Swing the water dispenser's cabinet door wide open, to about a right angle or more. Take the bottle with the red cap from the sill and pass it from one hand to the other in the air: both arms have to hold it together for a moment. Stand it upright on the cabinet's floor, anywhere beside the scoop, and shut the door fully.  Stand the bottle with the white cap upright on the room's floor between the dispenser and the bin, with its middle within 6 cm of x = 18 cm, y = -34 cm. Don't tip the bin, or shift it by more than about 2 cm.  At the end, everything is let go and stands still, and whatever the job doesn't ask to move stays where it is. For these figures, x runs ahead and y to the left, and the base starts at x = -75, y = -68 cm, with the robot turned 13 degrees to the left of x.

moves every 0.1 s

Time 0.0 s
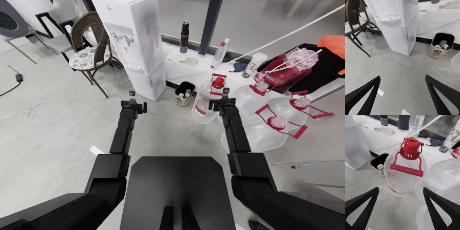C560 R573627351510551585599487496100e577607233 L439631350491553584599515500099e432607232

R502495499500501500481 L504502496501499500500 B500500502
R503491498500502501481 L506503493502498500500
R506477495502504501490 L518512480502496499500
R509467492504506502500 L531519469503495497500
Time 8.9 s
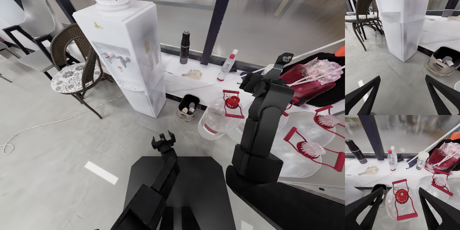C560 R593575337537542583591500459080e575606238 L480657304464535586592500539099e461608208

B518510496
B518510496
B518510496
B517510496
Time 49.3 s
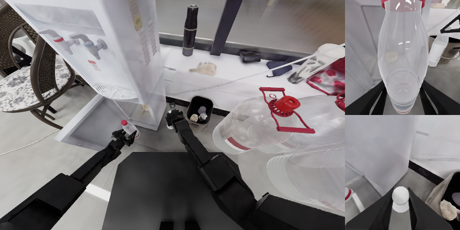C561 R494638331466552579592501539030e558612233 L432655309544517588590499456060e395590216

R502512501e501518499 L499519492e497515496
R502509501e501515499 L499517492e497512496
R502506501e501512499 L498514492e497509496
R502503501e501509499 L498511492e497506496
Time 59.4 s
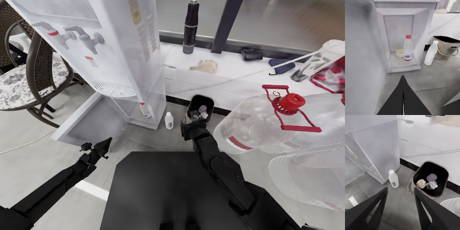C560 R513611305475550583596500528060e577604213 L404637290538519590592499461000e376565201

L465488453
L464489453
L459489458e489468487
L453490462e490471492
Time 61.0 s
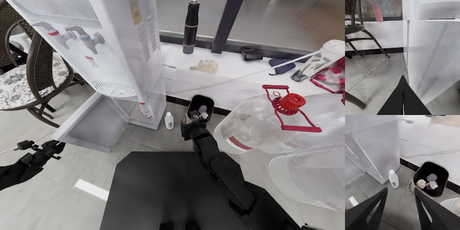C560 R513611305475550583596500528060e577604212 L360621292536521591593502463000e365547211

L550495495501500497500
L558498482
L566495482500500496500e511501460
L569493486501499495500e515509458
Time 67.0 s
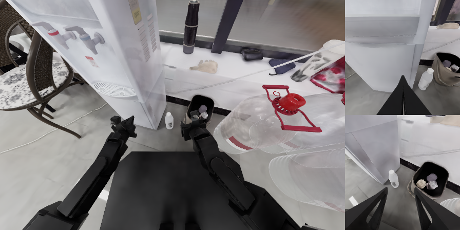C560 R513611305475550583596500528060e577604213 L444610312517521596598499482000e400589198

L500501496
L500501497
hold
hold
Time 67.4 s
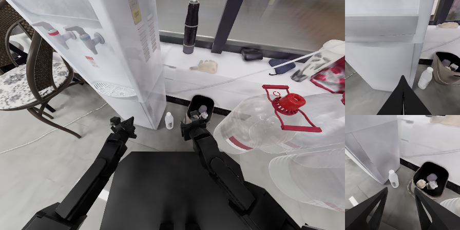C560 R513611305475550583596500528060e577604213 L444610311518522596598499482000e399588198

hold
hold
hold
hold
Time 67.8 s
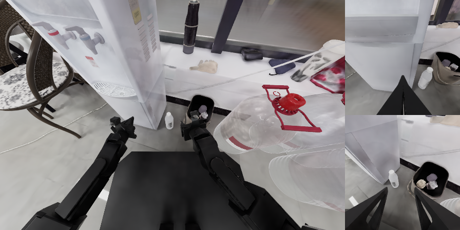C560 R513611305475550583596500528060e577604213 L444610311518522596598499482000e399588198

hold
hold
hold
hold
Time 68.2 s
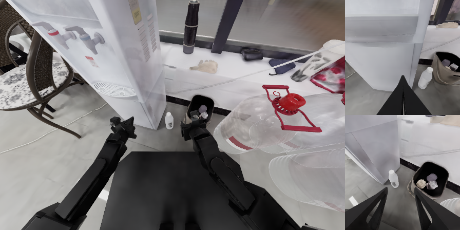C560 R513611305475550583596500528060e577604213 L444610311518522596598499482000e399588198

hold
hold
hold
hold
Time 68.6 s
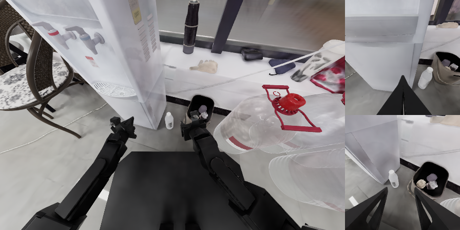C560 R513611305475550583596500528060e577604213 L444610311518522596598499482000e399588198

done
